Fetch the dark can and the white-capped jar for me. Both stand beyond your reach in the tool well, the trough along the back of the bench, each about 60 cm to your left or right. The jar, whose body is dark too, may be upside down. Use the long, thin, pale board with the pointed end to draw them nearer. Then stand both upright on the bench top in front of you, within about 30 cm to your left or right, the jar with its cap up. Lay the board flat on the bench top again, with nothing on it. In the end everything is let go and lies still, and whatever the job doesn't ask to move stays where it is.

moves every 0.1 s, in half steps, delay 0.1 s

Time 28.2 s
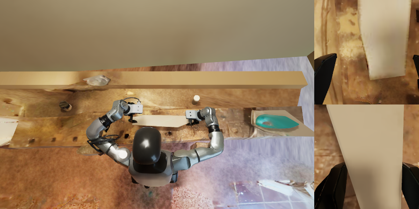C569 R542753318441580497499503600050e569708273 L467739323542591497494499400081e420700291

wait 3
L504504498e501504501
L511510494501504501500e503514508
L524518487500506503500e509530517
L534520485503508500500e515544522
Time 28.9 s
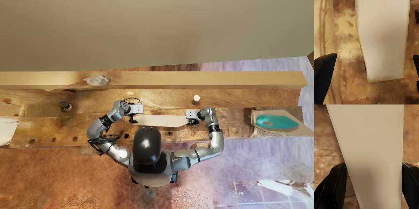C569 R542753318441580497499503600050e569708273 L469741322542591495492498400081e421703292

L538516486503504494500e516556521
L538510489505500489500e516560515
L535502495507494484500e516560510
L527496498507490484500e513550504
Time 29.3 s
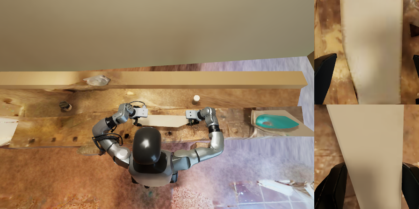C569 R542753318441580497499503600050e569708273 L476745319546588493490497401081e423712295

L516492501505490489500e507532501
L506492503506494494500e503514500
L500496503
hold
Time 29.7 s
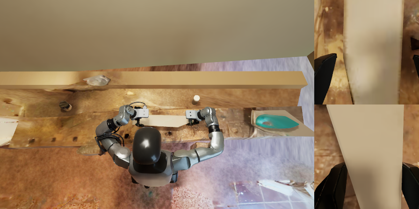C569 R542753318441580497499503600050e569708273 L478744319551586497495500400081e424717295

hold
hold
L513514498
L525524499
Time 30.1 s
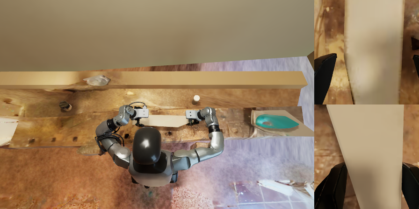C569 R542753318441580497499503600050e569708273 L478744319551586497494500400081e425717296

L528532499
L521534501
L516534501
L516532501
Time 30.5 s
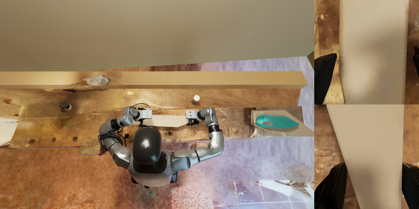C569 R542753318441580497499503600050e569707273 L484750318552586497494500400081e428721297

Re500488503 L509522503
Re500488503 L503512503
L499506501500498503474
L500504500500500503474
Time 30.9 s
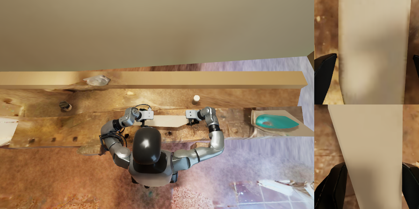C569 R541753318441580497499503600050e569706274 L485752319551586497494500400071e429723297

L500504500499500501485
hold
hold
hold
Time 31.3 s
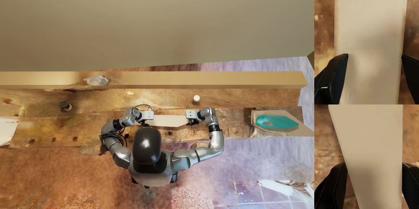C569 R542753319441580498500503600050e569706274 L485753318551586496494499400057e429723297

hold
R501498499500500500522
R500498500500500500522
R502500504500502500516
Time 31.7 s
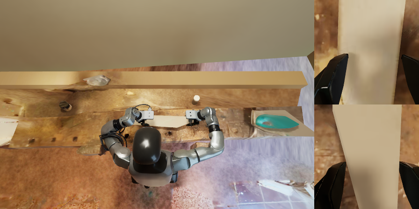C569 R542753318441580497498503600069e569706274 L485753319551586497495499400056e429723297

hold
hold
hold
hold
